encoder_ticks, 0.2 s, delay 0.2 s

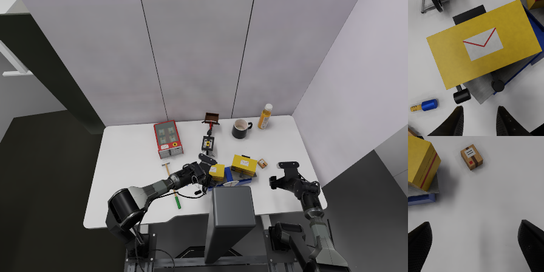R joints -8 52 -30 6 44 -14, 212 -324 178, 52 2 -86, 3 -100 -1, 82. L joints -57 97 -68 12 50 -28, 241 18 156, 27 -16 -95, -55 -84 -1, 30. Camera -127 34 1072, 55 -3 -84, -5 -100 0
1959,2638,1701,2115,2545,1891,82,1404,3149,1270,2184,2615,1724,30

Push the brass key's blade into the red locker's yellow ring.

1959,2638,1701,2115,2545,1891,82,1512,3109,1334,2049,2560,2141,30
